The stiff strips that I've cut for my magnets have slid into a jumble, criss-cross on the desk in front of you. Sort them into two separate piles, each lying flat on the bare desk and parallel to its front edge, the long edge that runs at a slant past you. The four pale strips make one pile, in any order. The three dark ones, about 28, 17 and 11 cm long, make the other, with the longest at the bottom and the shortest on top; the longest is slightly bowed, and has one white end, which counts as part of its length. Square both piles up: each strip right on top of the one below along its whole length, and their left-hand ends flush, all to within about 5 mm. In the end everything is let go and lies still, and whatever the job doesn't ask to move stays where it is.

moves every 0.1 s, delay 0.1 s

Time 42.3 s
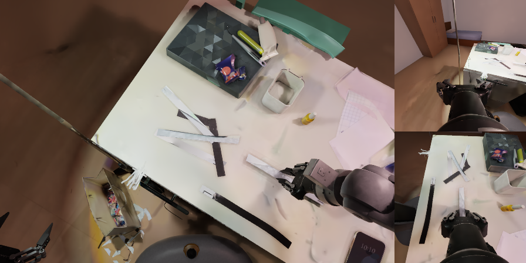C576 R559719273470593520553499585021e628580222 L409684249517561578597500478102e414631101

R503507499
R501505499
R501503500
hold
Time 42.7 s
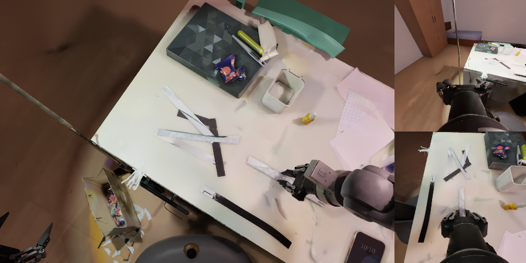C576 R560721273470593519553500585021e627580223 L409684249517561578597500478102e414631101

hold
hold
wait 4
R500500500500500500514
R500500500500500500511
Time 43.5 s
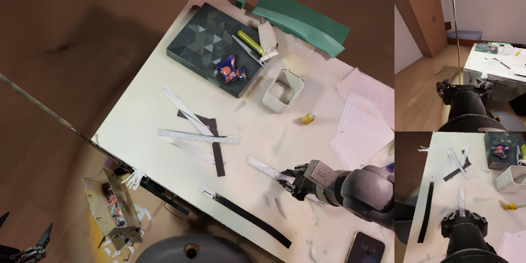C576 R560721273470593520553499585022e627580223 L409684249517561578597500478102e414631101

R500499500500500500507
R500498500
R495490502
R489483504
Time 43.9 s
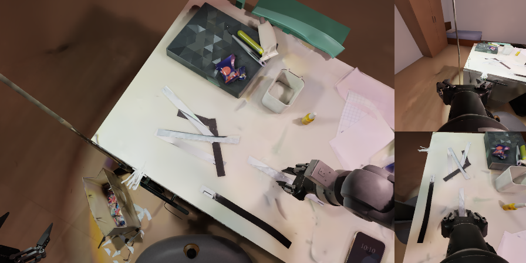C576 R560721273470593520553499585031e627580223 L409684249517561578597500478102e414631101

R471483514500495500500
R457488522501491500500
R448494528501487500500
R447499527499485499500
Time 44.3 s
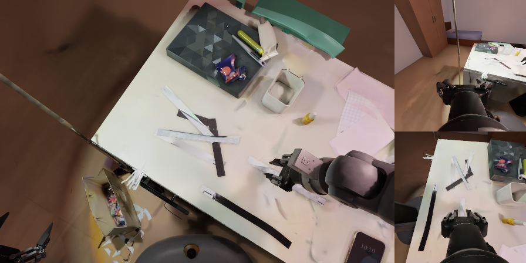C576 R548715279469593517546499589031e621578232 L409684249517561578597500478102e414631101

R445499530500483499500e459507544
R445499531500483499500e458509539
R445500530500485499500
R445499532500486499500
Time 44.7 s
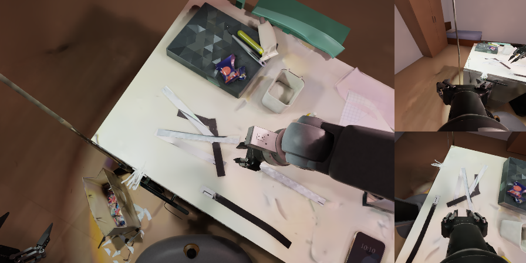C576 R526715289467594509524500597031e604580248 L409684249517561578597500478102e414631101

R450499529500490500500
R456500528501493500500
R468502519501497500500
R477503513
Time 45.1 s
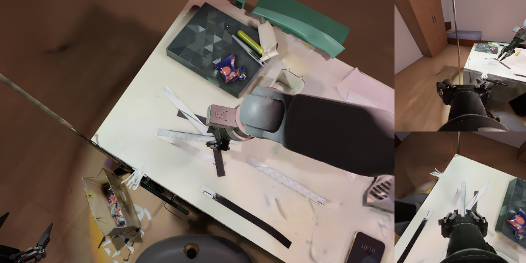C576 R507716300467594504511499599031e587582259 L409684249517561578597500478102e414631101

R490502506
R496500502
hold
hold
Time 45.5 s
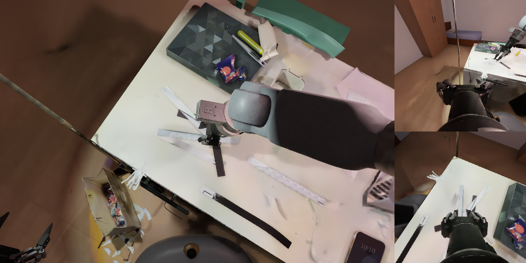C576 R503716302467594505510498599031e583584261 L409684249517561578597500478102e414631101

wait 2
R493504500
R488508501
R487511501
R490511502
R495508501
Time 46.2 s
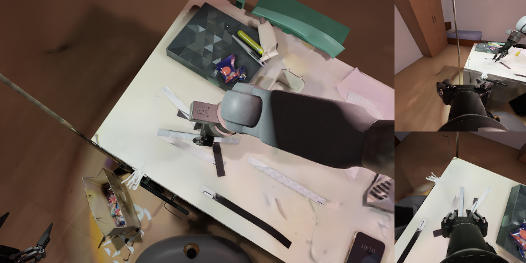C576 R500719302467594505511499599031e580587262 L409684249517561578597500478102e414631101

R498505501
R500503501500500500495
R499502501500499500495
R499501500500499500495
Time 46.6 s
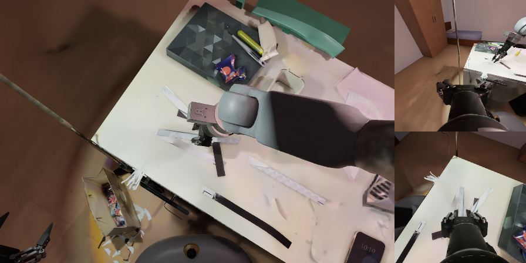C576 R499721302467594505511499599029e579588263 L409684249517561578597500478102e414631101

R500501499500500500495
R501501499500500500495
R501501499500500500495
R501501499500500500495
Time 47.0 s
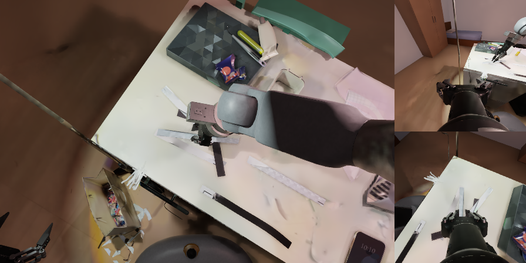C576 R498721303467594505510499599023e578589263 L409684249517561578597500478102e414631101

R501501499500500500495
R501496500500500500495
R501492500500500500495
R500486501500500500508
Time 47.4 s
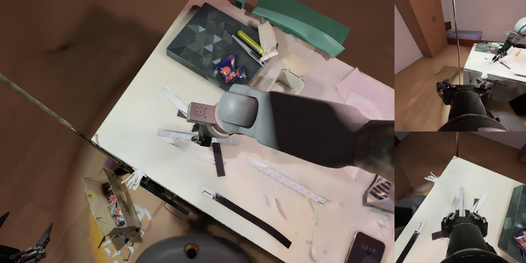C576 R499721302466594504510499599021e579588263 L409684249517561578597500478102e414631101

R500482501
R499487501
R498494502
R498498501
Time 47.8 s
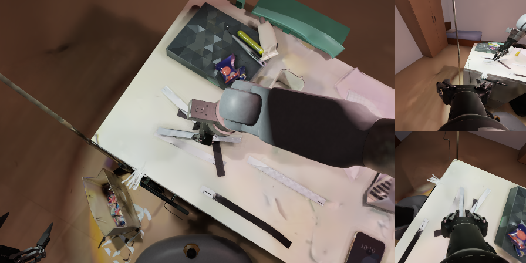C576 R499717302467594504510499599021e580585262 L409684249517561578597500478102e414631101

R498498501
R498498501
R498498501
R499498501
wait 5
R509498494500501500500
R519495487500502500500
R534495478500506500500
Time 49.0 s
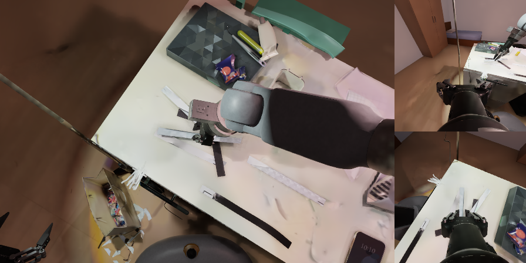C576 R500715301466594505511499599021e583584261 L409684249517561578597500478102e414631101

R543497471500509500500
R551500463499512500500
R553500459499514500500
R554501458499515501500
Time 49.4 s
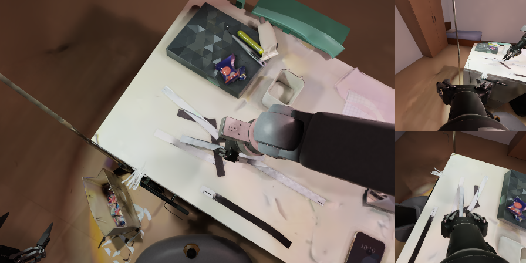C576 R518714291467594511525498597021e600581251 L409684249517561578597500478102e414631101

R553501458499515501500
R553501459499514501500
R552501460499513501500
R546504465499510501500
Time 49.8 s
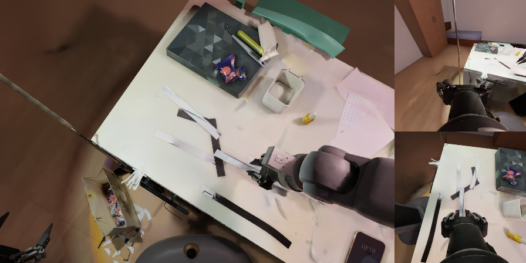C576 R540714277469594517545498589021e620580234 L409684249517561578597500478102e414631101

R538507470500507501500
R526508479500504501500
R518509485
R508505493e501497496
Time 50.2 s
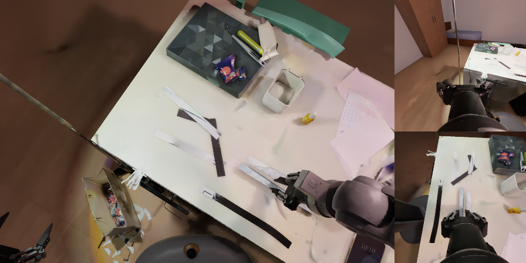C576 R554716267470593520552499585021e630581218 L409684249517561578597500478102e414631101

R504502496e499496501
hold
hold
hold
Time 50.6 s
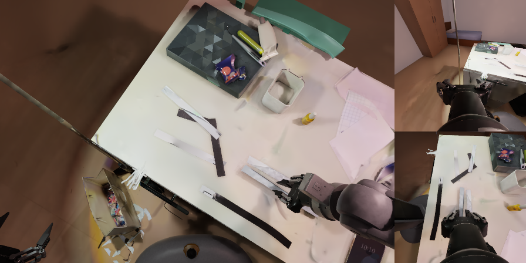C576 R555717266470593519552499585021e630581218 L409684249517561578597500478102e414631101

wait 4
R502502505
R505504509
R509505514
R510505517
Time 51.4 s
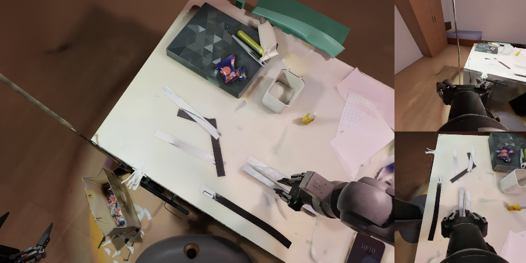C576 R556718267470593519552499585021e630581219 L409684249517561578597500478102e414631101

R510505516500499499500
R508505513
R504504508
R502504504
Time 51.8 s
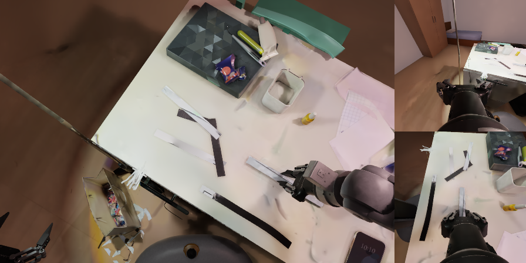C576 R560720272470594519551499586021e628581222 L409684249517561578597500478102e414631101

R500502501
hold
hold
hold
R500499501500500501514
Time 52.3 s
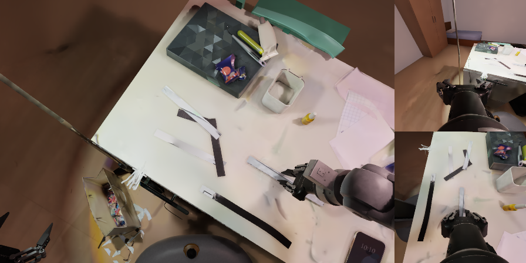C576 R560721273470594519551499586021e628581222 L409684249517561578597500478102e414631101

R500500500500500501510
R501499501500500500507
R500498500
R494490505
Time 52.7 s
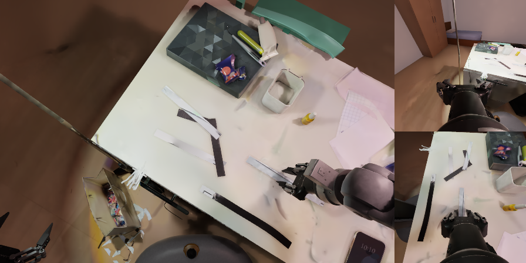C576 R560720273470593519551499586031e628581222 L409684249517561578597500478102e414631101

R487483509
R469485523501501500500
R457491532500503500500
R449496538500503500500
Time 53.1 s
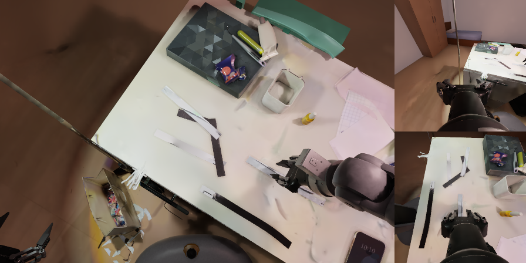C576 R555716277471594519553499585031e626579225 L409684249517561578597500478102e414631101

R449500541500504500500
R447501541500505499500
R447501542501505499500
R446500542501505500500
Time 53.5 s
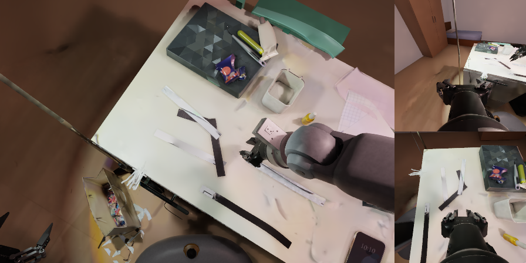C576 R534715293473594520559500581031e611582243 L409684249517561578597500478102e414631101

R448500542500505500500
R448500543500505499500e446506532
R448500544501505499500e442504529
R452500542501503499500
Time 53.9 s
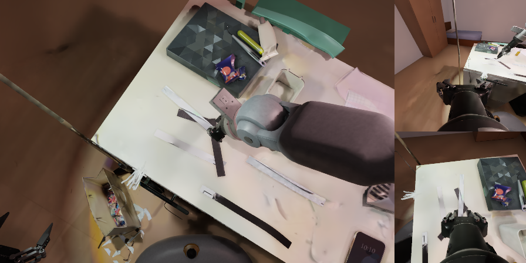C576 R510715310475594522566500575031e590587258 L409684249517561578597500478102e414631101

R457501538
R468502529
R478503520
R491503510e483499504
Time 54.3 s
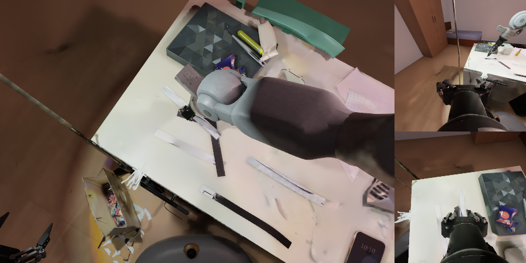C576 R494716323476594523567499574031e573590264 L409684249517561578597500478102e414631101

R497501504e491495502
R502500502
R502500501
hold
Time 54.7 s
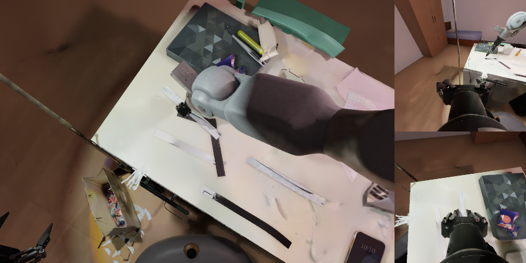C576 R493716324476594523567499574031e569590265 L409684249517561578597500478102e414631101

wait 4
R496505504
R491509508500501500500
R491512509
R493512507
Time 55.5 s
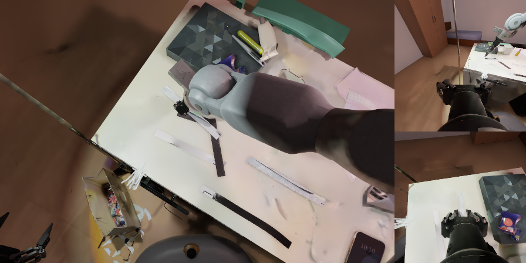C576 R491718326476594523568499574031e567592265 L409684249517561578597500478102e414631101

R497509504
R499506501
R500503500500500500495e495497501
R500502500500500500495e494496501
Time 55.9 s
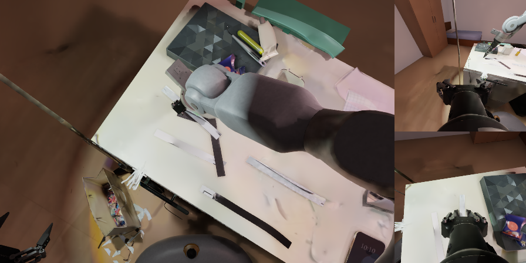C576 R489721327476594523568499573031e564595266 L409684249517561578597500478102e414631101

R501501501500500500495
R501501500500500500495
R501501500500500500495
R500501500500500500495
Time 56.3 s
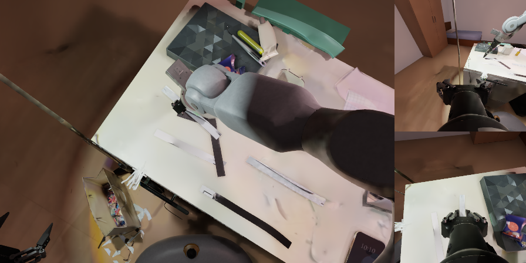C576 R489721328476594523568499573024e563594266 L409684249517561578597500478102e414631101

R500501500500500500495
R500501500500500500495
R500496499500500500495
R500492499500500500495
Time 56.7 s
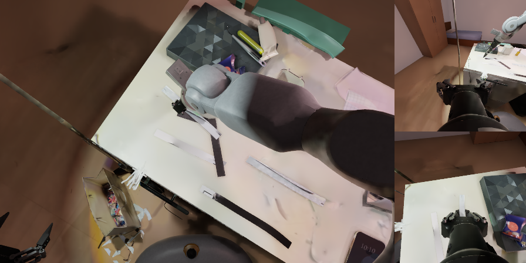C576 R489721328476594523568499573022e563593266 L409684249517561578597500478102e414631101

R500486500500500500508
R500482503
R499487503
R499493502
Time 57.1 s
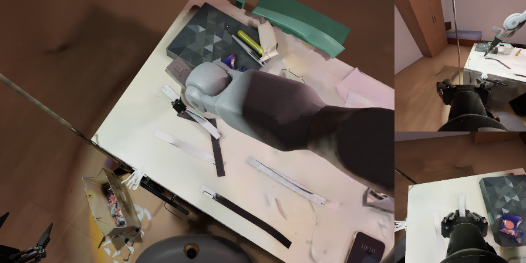C576 R489717327476594523568499573021e564591266 L409684249517561578597500478102e414631101

R500498501
R500498501
R500497502
R500497502
R500498501
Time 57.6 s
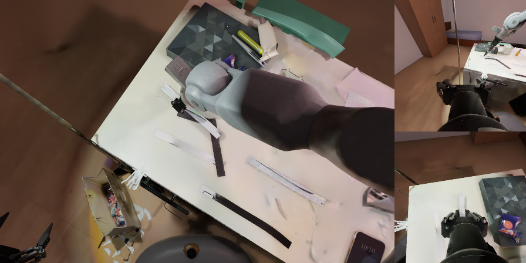C576 R489717327476594523568499573022e564590266 L409684249517561578597500478102e414631101

hold
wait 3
R509497494
R519495488
R533494479500498500500
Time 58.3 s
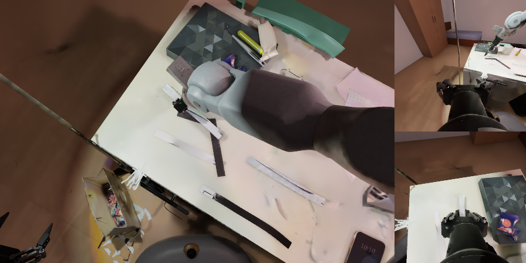C576 R491715326476594523568499573022e567588265 L409684249517561578597500478102e414631101

R542495472500496500500
R551498466500495500500
R553500462499495500500
R555502459499495500500e542481479
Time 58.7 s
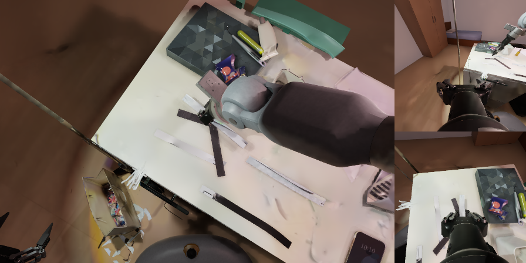C576 R508713317474594523564498577022e583582260 L409684249517561578597500478102e414631101

R554502460499494500500
R556502460499494500500
R555501462499495500500
R555502461499495500500
